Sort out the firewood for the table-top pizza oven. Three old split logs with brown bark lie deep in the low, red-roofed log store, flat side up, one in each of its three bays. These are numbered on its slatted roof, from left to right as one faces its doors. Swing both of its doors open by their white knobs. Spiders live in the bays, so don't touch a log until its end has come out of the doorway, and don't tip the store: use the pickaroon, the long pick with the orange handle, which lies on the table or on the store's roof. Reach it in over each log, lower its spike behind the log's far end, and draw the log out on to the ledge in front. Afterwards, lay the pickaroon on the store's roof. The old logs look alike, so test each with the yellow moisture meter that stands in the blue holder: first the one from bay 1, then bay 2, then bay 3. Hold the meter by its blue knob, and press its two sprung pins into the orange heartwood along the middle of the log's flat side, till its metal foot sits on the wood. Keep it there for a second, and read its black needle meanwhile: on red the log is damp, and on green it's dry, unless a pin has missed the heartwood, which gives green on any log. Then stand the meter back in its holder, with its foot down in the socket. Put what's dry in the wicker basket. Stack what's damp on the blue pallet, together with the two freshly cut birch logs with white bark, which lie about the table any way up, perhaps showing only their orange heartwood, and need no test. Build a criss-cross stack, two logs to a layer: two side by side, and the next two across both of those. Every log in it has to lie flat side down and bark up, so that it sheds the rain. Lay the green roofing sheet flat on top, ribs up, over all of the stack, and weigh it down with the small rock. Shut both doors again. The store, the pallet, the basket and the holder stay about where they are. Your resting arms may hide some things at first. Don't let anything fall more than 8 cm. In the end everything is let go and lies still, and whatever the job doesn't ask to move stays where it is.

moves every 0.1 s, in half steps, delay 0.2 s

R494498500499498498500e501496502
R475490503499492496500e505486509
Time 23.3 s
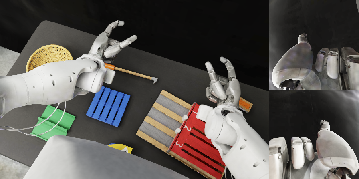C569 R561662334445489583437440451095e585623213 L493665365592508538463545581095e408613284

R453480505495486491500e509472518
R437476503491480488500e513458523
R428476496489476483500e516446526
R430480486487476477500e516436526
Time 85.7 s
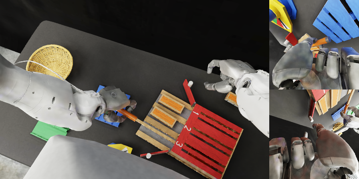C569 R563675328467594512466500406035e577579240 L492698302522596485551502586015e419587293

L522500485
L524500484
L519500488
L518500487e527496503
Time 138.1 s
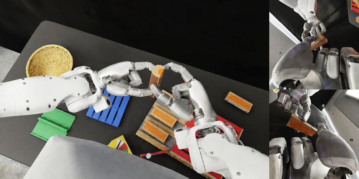C569 R515630306410503544457478413050e596595213 L511639307588498453547520586036e392609278

R554464484
R546470487e514494447
R532478490e510502458
R517490494
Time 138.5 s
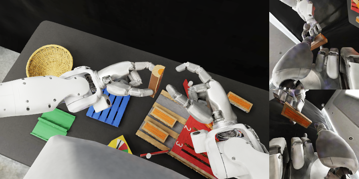C569 R525622303410503544457478413050e599592203 L511639307588498453547520586036e392609278

R504498499
hold
hold
L499502498e499500498
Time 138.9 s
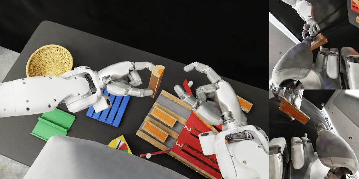C569 R527621302410503544456478413050e600592199 L511639307588498453547520586036e392609278

L500510489502504506490e497502497
L500522478504508511490e495506493
L499532470506510515490e495510491
L498542462507512519490e493514488
L495552459509514522490e491516486
L490560457511514528490e489516483
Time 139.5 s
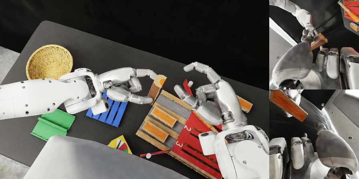C569 R527621302410503544456478413050e600592199 L511645301584510446551521583036e390611276

L484568457514514531490e487516482
L477576462517512534490e488518479
L471580468521510537490e485518478
L463584476524510540490e484516476
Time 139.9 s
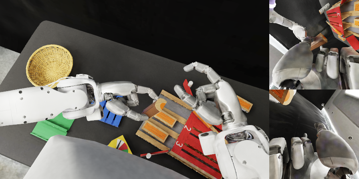C569 R527621302410503544456478413050e600592199 L507660292572535440555524580036e388614272

L455586487527508543490e486516473
L447582501529504542490e484516474
L438580511532502544490e483514472
L433572521532498544490e484512474
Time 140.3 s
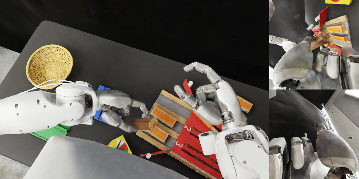C569 R527621302410503544456478413050e600592199 L498678289553567447552523582036e385618267

L430562531533496541490e484510476
L429550538535496540490e486508475
L430538542533494537490e487506477
L433528543532492533490e488506479
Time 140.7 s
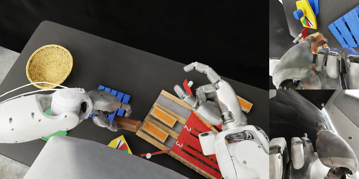C569 R527621302410503544456478413050e600592199 L483691296528591469544517588036e382620262

L437520541530492529490e488504481
L446512538525494525490e492504484
L456504532520494520490e493502488
L468500523516496513490e495502491
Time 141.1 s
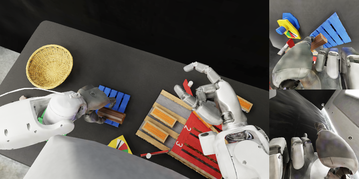C569 R527621302410503544456478413050e600592199 L469695305507599492537505593036e379621258

L481502512509498507490e496500495
L493502503e499500498
hold
hold
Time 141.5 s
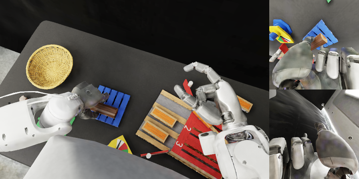C569 R527621302410503544456478413050e600592199 L465696308501600499535500594036e379621256

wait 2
L501508502
L500516500
L501518497
L503520497
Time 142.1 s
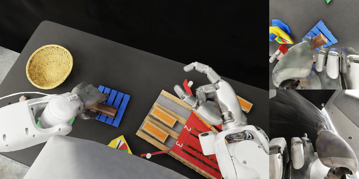C569 R527621302410503544456478413050e600592199 L465697309501600500534500594036e379621256

L504518499
L501514497
L501514497
L501514497
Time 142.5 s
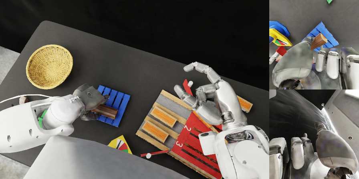C569 R527621302410503544456478413050e600592199 L465701309501600500534500594036e380623256

L502510499
L502508499
L501506497
L501502497
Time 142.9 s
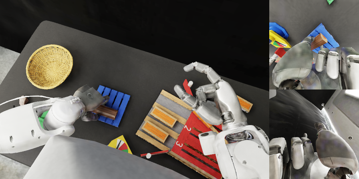C569 R527621302410503544456478413050e600592199 L465703308501600500534500594036e381624256

L502500499497500499516
L502500499497500499516
L502500499500500500510
hold
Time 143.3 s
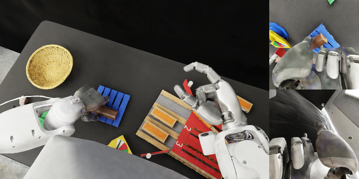C569 R527621302410503544456478413050e600592199 L465703308501600499534500594040e381624256

hold
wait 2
L500486500
L500472500
L497460503
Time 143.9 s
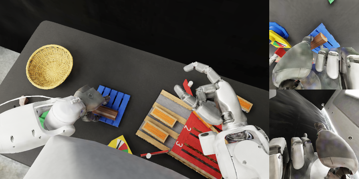C569 R527621302410503544456478413050e600592199 L465702308501600499535500594045e380623256

L498452501
L498462501
L497476503
L499488503e496504491
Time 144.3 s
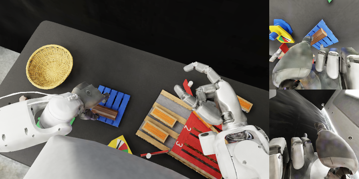C569 R527621302410503544456478413050e600592199 L465694308501600499535500594045e378621256

Le501508491
L500502496
hold
hold
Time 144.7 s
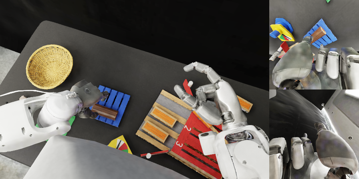C569 R527621302410503544456478413050e600592200 L465692308501600499534500594045e378621255

R494510502497500499500e498500507
R479538506489496494500e494500524
R460572507480492486500e488498547
R443604507472490478500e480494570
R434630502466488468500e469492587
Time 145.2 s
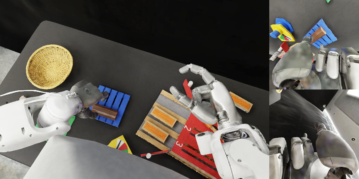C569 R523630303410512541457473414050e598592206 L465692308501600499534500594045e378621255

R435646493463486460500e457490596
R447654484465486453500e444486601
R466654479469486446500e433482600
R490644478475486439500e421480596
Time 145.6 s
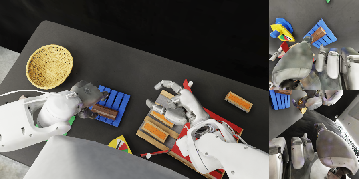C569 R512657303414542528456463418050e591590222 L465692308501600499534500594045e378621255

R511624485482488436500e414478589
R528600494489490438500e412478577
R539574507495492442500e411478564
R542550516502492448500e417480551
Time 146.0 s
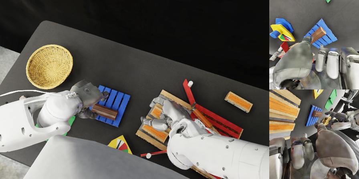C569 R513689299446583510446474420050e573585243 L465692308501600499534500594045e378621255

R540526521505492457500e430484535
R529512521505494468500e447488524
R516504515504498481500e468494512
R506502504502500493500e489498504
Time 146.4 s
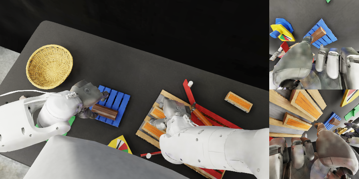C569 R521696302472596509444492417050e560582251 L465692308501600499534500594045e378621255

hold
hold
hold
hold
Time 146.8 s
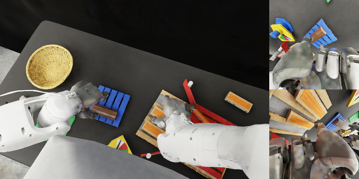C569 R522697303478597511444496417050e556582253 L465692308501600499534500594045e378621255

R502510499
R502520499
R499522498
R499520498
R500518500
R498516501
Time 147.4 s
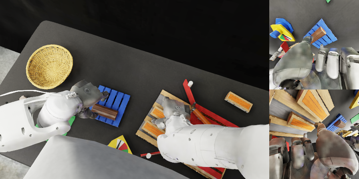C569 R523701303478597511444496417050e556585253 L465692308501600499534500594045e378621255

R498514501
R500510500
R499506498
hold
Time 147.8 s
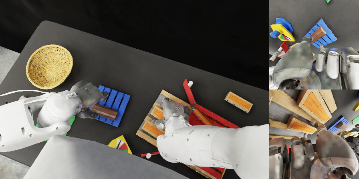C569 R523704303478597511444496417050e555588253 L465692308501600499534500594045e378621255

R498500501500500500466
R500498500500500500466
R500500500500500500486
R501500502500500500486
